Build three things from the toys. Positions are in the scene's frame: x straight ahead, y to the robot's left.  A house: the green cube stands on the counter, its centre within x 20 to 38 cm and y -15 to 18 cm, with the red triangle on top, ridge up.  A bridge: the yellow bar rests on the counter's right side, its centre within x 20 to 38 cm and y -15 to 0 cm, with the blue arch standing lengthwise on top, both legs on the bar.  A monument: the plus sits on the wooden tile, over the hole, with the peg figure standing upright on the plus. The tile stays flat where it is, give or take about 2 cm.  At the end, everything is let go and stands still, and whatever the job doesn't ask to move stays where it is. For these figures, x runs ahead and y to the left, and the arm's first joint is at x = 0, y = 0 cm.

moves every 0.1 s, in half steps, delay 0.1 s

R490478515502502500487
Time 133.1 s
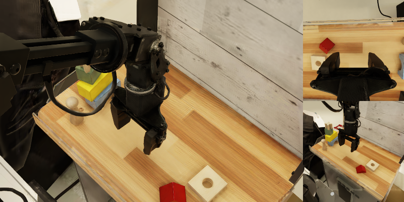C556 R497628325494598483430508571056

R484456534504500498487
R469446558510500497493
R459442575516500496500
R451448580516500496500
R448454583515500494500
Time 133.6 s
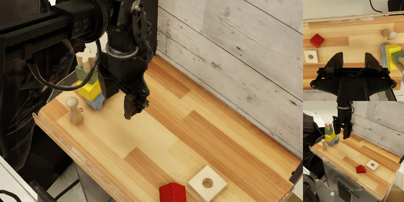C556 R490618338496600491434504575043

R446464583513498494500
R445474581512498497500
R456496568508498497500
R464514557506496497500
R481530524500496500500
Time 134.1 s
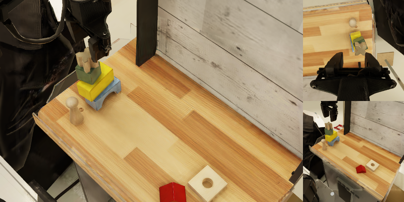C556 R479612354499600501436499576043

R492540499496496500500
R498526496
R498514498
R498504502
R498504502
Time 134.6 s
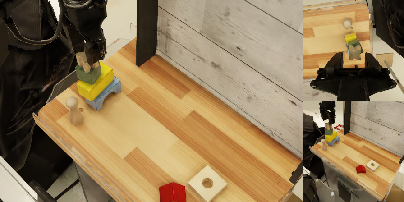C556 R478616355499600501435499576043

R498504502
R498504504
R498504504
R498504502
R498502504
R498504504
R498504502
R498504502
R498504504
R496518502500494500500
R492532503500490500500
R492536501498492500500
R494534501496494500500
R498520500498496500460
R500508500498498500460
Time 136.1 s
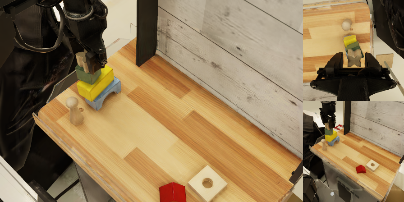C556 R478622355499600501435499576028

R498502502500496500472
R498502504500496500477
R498502504500498500477
R498502502500498500477
R498504502
R498502504
R498502504
R498504502
R498504502
R498502502
R498502502
R498502504
R498502504
R512472499502498500490
R524442495504500498490
R551462468
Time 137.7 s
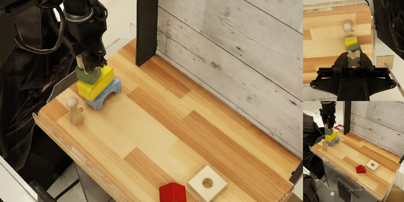C556 R478619353499600499434500575024

R578492446
R590514431
R590520429
R588526429500504500490
R588534427498506502490
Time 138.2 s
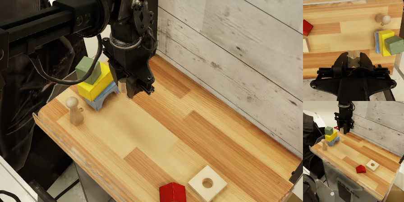C556 R496621339500600501433499574024

R586536429
R586538429
R585542433498502500490
R583540438500502498490
R564544446
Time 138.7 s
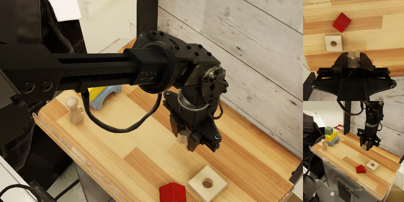C556 R519630321501600502434499575024

R545550452498504502490
R517548472
R498542486
R494524497
R498510498
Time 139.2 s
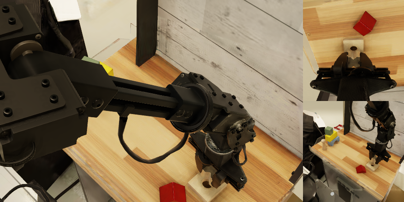C556 R524638315502600502436500577024

R502504502
R502504502
R502504502
R502504502
R502504502
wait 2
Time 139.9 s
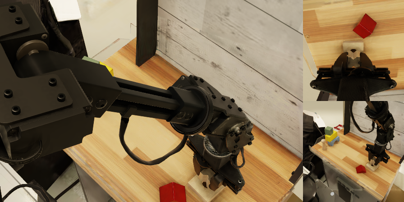C556 R524639314501600501435499576024

hold
hold
R500506498
R498512498
R498512498
R496508498
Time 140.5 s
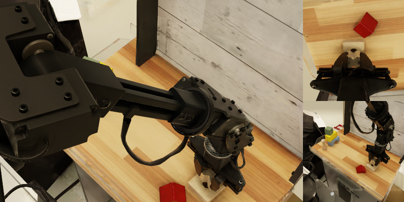C556 R525640315502600502435500576024

R496506497498498502518
R496504497498498502518
R496502498498500502514
hold
hold
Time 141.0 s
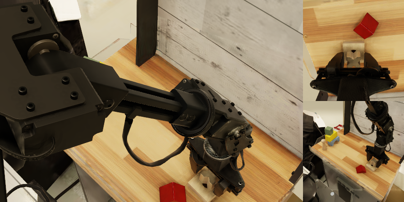C556 R524641315501600502435500576040

hold
R504464502500500498508
R513426505501500494508
R480420531501496494500
R447428559501492494500
R426442575500478496500
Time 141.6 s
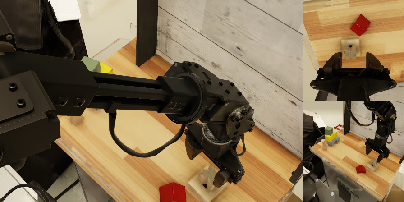C556 R519630319500600502435499576048

R425446582501472494500
R421454582501470494500
R419458582501466494500
R415470581498466498500
R415480579496468500500
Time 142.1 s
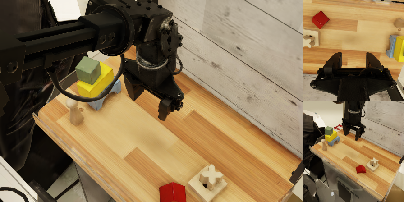C556 R498620339500600501419499558048

R415484579496472498500
R415488577496476498500
R427500565500482496500
R440512556503490496500
R469528524500494498500
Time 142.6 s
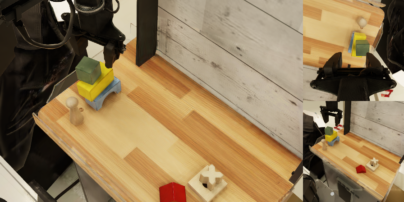C556 R479619356499600500411499545048

R492540497
R501526492
R501510492
hold
hold
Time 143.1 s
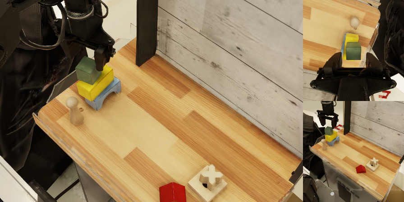C556 R478623357499600501410499544048

R500516496
R495532495500498496500
R497536490
R497534490
R499516494498500498460
R504504498498500498460
